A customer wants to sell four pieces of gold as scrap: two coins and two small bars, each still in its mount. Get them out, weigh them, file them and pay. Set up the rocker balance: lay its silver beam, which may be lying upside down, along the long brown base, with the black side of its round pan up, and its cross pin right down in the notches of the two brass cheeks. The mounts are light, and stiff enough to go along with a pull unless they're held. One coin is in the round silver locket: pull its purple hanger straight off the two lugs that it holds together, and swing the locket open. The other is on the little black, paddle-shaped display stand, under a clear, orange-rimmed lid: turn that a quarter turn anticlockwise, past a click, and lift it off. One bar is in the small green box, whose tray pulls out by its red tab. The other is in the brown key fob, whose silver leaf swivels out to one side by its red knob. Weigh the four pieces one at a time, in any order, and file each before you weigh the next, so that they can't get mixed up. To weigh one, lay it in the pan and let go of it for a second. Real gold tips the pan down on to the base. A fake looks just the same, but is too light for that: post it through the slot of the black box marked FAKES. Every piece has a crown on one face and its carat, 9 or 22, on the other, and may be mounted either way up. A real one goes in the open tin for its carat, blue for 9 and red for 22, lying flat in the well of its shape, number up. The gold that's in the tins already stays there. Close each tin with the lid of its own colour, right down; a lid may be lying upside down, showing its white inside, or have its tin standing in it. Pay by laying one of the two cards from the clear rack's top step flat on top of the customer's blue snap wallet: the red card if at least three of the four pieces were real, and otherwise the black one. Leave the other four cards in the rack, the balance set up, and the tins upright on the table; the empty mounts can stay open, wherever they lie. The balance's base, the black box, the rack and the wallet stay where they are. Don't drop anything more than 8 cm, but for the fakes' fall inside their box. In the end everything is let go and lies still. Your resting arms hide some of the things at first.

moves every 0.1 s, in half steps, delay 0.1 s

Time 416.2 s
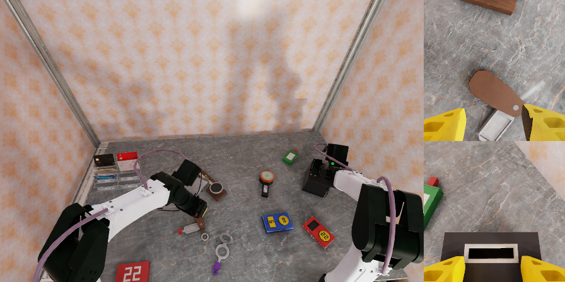C547 R614679377530571563591499458049 L484684336527594519584487447044

R485356517506504498507
R469338525506508498500
R446374533502516500500
R428420535498520504500
R429470529490526506500
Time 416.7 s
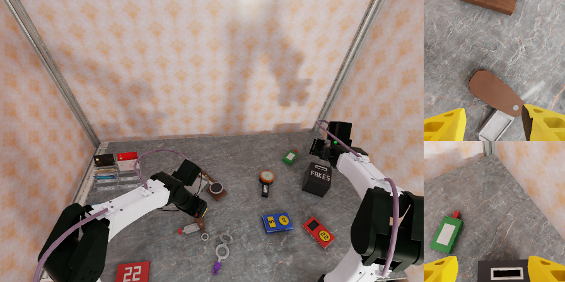C547 R608654386534565568589500455056 L484684336527594519584487447044

R445526525486528507500
R457560520484530505500
R459570518488528505500
R473540513494522504500
R477532517500520502500
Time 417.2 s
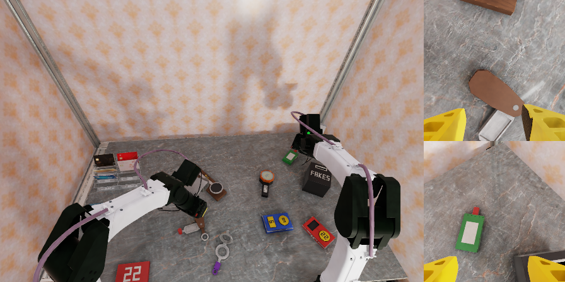C547 R597664392539571558584499446056 L484684336527594519584487447044

R479534519502520500500
R473550527502518500500
R475538525502514500500
R477540525506512500500
R483534529510512500500
